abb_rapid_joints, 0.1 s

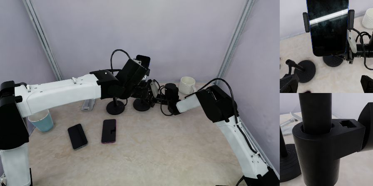R joints 29 147 93 46 -38 -6, 514 -9 77, 40 91 -11, 92 -40 0, 16. L joints -56 109 101 -34 -38 -23, 371 30 257, 83 -14 -53, -23 -97 -10, 91. Camera -161 5 661, 77 0 -64, -1 -100 0
T_ROB_R: MoveAbsJ [28.5,147.3,93.0,46.3,-38.0,-5.5], vmax, fine, tool0;
T_ROB_R: g_MoveTo 15.7;
T_ROB_L: MoveAbsJ [-56.4,109.5,100.7,-33.9,-38.2,-23.2], vmax, fine, tool0;
T_ROB_L: g_MoveTo 91.0;

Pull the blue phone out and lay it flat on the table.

T_ROB_R: MoveAbsJ [28.5,147.5,93.3,45.1,-37.0,-5.4], vmax, fine, tool0;
T_ROB_R: g_MoveTo 0.0;
T_ROB_L: MoveAbsJ [-56.5,110.7,101.5,-27.1,-41.7,-18.8], vmax, fine, tool0;
T_ROB_L: g_MoveTo 91.6;
